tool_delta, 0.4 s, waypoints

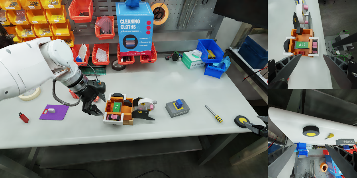R 551 586 364, -27 56 78, -94 0 -33, 83. L -138 516 381, 37 93 4, -5 6 -100, 62. Camera 658, 0 73 69, 100 0 0

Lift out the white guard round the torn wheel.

R500500500500500500501 L487504502500498501500
